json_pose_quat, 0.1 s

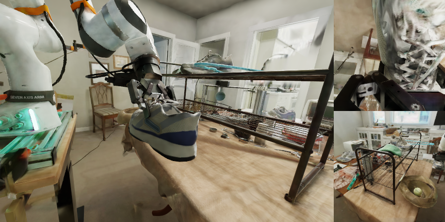R 347 -351 184, 3 -59 -81, 98 17 -9, 72. Camera 190 -673 275, 47 86 -21, 88 -47 5
{"arm": {"position": [0.347, -0.351, 0.184], "rotation": [0.207, 0.602, 0.737, -0.228], "gripper": 0.072}}

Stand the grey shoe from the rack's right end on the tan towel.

{"arm": {"position": [0.389, -0.368, 0.159], "rotation": [0.224, 0.612, 0.726, -0.217], "gripper": 0.033}}
